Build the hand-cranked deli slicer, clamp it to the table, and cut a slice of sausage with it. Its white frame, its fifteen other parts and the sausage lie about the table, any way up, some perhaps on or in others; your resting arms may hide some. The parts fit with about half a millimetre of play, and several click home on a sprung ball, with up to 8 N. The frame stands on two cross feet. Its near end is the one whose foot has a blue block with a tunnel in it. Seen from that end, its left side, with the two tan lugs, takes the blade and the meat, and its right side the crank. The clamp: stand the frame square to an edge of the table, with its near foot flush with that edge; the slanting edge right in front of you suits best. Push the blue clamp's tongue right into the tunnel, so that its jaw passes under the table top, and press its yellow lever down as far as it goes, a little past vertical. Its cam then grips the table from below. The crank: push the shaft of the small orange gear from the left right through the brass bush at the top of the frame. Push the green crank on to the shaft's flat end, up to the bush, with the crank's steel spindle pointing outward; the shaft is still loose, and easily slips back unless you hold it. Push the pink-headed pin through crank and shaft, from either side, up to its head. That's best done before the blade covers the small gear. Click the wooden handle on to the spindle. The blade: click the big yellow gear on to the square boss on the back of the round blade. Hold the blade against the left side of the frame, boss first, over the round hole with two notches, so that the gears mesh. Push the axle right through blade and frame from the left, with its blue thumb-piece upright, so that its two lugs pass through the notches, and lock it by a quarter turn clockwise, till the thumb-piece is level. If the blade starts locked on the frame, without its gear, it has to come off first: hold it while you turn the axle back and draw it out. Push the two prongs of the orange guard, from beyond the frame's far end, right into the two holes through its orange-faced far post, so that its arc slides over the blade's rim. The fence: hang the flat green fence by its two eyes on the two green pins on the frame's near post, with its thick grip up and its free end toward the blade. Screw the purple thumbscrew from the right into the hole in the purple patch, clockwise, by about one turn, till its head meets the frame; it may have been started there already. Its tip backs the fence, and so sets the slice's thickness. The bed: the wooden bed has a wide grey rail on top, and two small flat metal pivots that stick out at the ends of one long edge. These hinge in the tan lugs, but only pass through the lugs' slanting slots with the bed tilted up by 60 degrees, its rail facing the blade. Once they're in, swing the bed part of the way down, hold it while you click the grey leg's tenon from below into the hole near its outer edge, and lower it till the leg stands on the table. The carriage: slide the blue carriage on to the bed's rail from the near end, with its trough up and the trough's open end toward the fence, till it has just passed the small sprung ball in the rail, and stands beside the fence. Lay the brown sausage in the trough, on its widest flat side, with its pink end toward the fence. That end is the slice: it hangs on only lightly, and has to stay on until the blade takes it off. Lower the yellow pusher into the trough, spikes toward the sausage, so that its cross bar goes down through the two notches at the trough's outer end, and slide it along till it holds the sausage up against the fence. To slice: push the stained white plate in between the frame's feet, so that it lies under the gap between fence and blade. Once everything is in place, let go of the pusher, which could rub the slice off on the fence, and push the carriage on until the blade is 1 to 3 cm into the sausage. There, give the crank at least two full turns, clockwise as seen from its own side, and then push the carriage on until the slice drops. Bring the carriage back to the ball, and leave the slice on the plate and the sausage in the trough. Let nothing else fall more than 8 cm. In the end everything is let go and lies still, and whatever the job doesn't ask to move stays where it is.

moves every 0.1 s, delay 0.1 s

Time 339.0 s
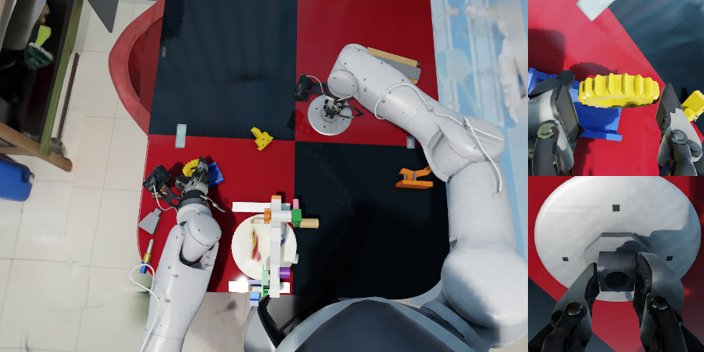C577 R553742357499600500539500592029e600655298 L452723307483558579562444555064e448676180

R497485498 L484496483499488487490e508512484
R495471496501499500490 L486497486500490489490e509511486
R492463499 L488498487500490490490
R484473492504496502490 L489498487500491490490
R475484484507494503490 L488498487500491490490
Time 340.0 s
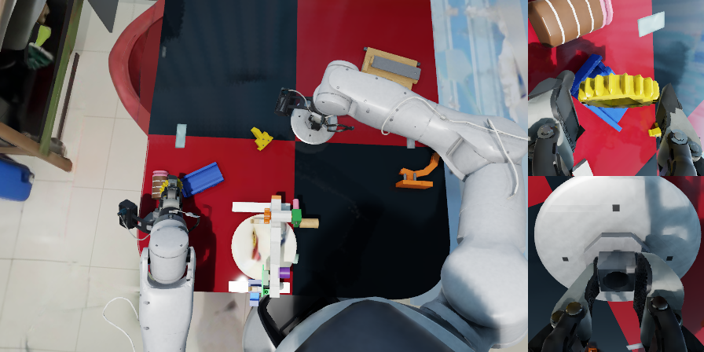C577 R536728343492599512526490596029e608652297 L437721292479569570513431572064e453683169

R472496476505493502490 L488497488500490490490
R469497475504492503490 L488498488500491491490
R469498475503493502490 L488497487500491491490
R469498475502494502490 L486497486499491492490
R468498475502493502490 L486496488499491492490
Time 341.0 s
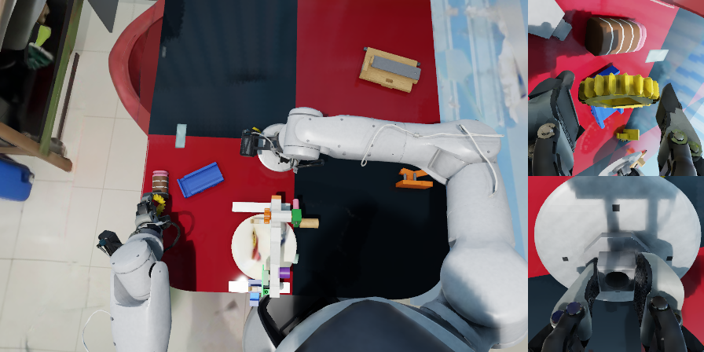C577 R511727322484597520508481598029e598657297 L426719280481576562470435570064e447680163

R467497476501494502490 L488498487499491490490e493496494
R467497476502494502490 L486497487499490491490e493495494
R468498475501494501490 L485495488500490492490
R469498474500494500490 L486496487500491491490
R469498476501494500490 L487498487499491490490
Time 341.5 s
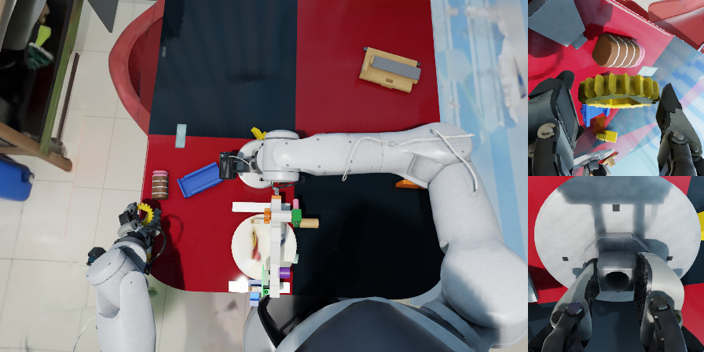C577 R496726309481596519498481598029e587661297 L420717273484580558448443564064e446679160

R470498475500494500490e473511494 L486498487499490491490e493495494
R471499473499494500490e472511492 L485498486499490491490e491494493
R471500472499494500490 L485497486499491492490
R471501472499494498490 L485497487500490491490
R472502472498494497490 L486498487500490491490
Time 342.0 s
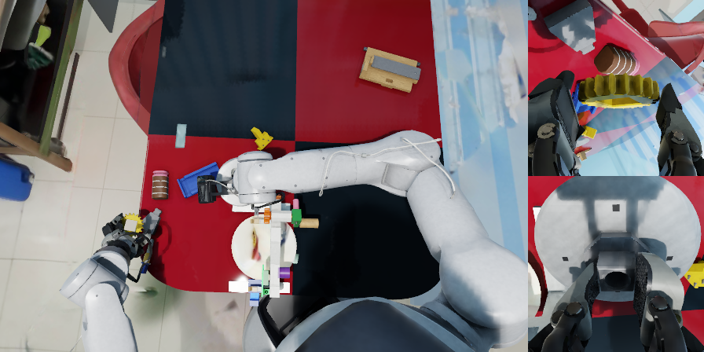C577 R483727296481597516488482598029e573665294 L414716267489583555430454555064e443677158

R471501473498494498490 L486499486499490491490e485487489
R472502473498494497490 L487498487499490490490e480483487
R472503472497494495490 L483498485498491492490
R472503472497494495490 L486498487499491492490
R472504473497494495490 L486498487499490491490e489489491
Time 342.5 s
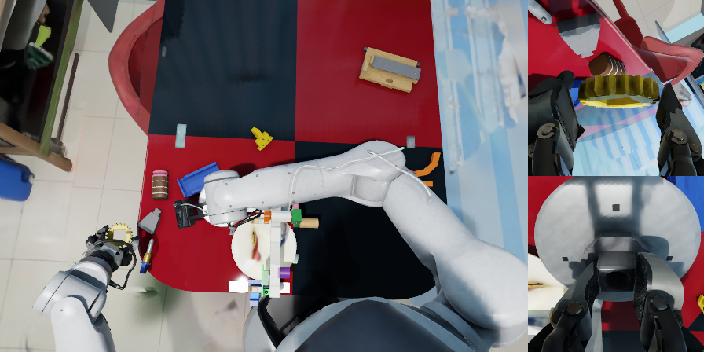C577 R470730282487599509477489597029e556666287 L408715261494585552415468542064e439673154

R473505472496495494490e462500476 L485498486499490491490e488486490
R473504472496495494490e462498474 L484498485499491492490
R481501482497497497490 L491499491500494495490
R484503485498497498490 L491499491499494495490
R484507486498497497490 L491500490499493493490e493491495
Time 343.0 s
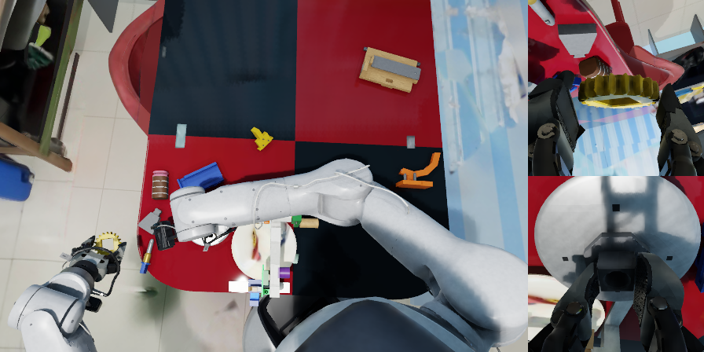C577 R461733272495600502470497595029e541665278 L404714255499586550407481530064e435669151

R484506483498496496490 L488498490500493493490e492490494
R486504486498497497490 L490498491499494495490
R490502492e488501484 L494499494499496497490
R494504497e494505488 L493498495500496496490
R498508496 L492499494500495495490
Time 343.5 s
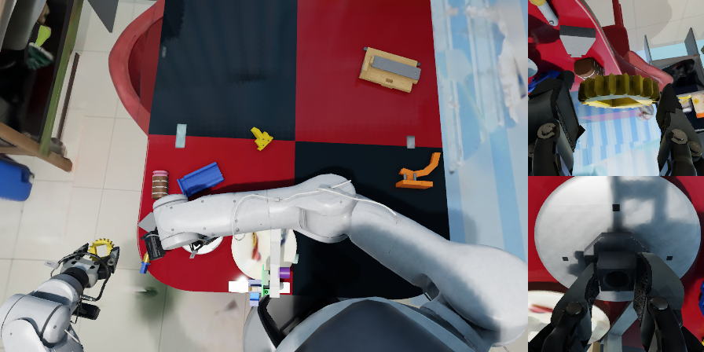C577 R456736266499600499466501594029e534664271 L400714252503587550403491522064e433666149

R499508497 L492498493500495496490
R499506499 L494498495500496497490e495492495
R499506500 L494499495500496497490e494491495
R499506500 L495500495499497497490
R499506500 L495500495499497497490
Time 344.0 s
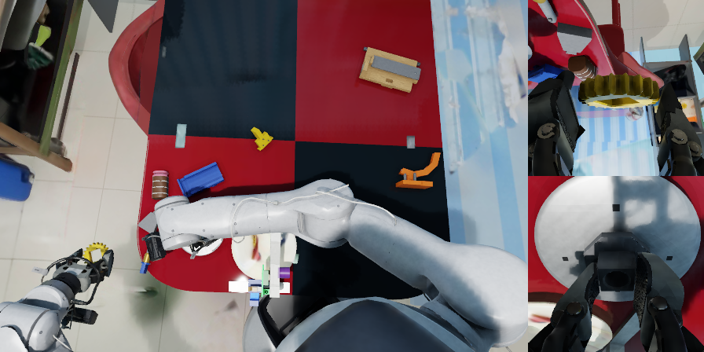C577 R455740266499600498466501594029e534666269 L397713249505587550401497515064e432664148

R499505499 L495499496500497497490
R500503499 L496499497
L498499498
hold
hold
